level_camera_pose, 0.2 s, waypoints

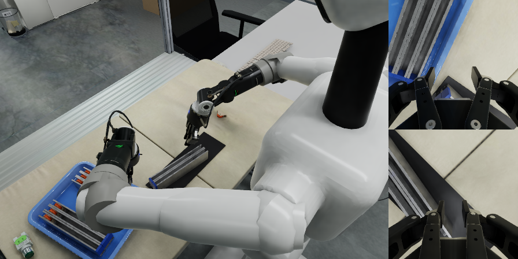R -29 800 656, -30 95 -5, -8 2 100, 29. L -223 793 509, -12 98 16, 2 -16 99, 63. Camera 881, 0 75 66, 100 0 0
R493700414470595495492502600029 L444698377488598516502484599063

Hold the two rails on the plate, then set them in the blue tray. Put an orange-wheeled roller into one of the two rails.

R495701421471596499509503600028 L451698380497598517490483598063
